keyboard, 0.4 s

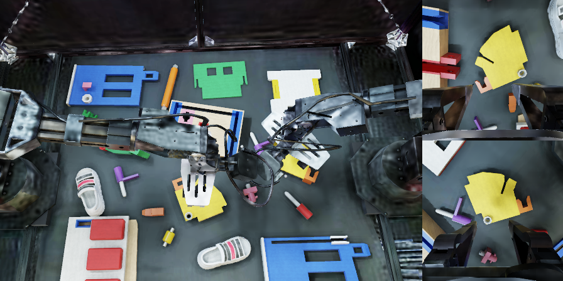R 178 736 280, 7 100 2, 70 -3 -72, 48. L -45 714 206, -6 100 -1, -2 -1 -100, 48. Camera 837, -1 92 39, 100 1 0

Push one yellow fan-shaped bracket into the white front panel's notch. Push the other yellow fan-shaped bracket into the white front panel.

R> d21 f1 w4 x1 L> a10 s4 e1 x1
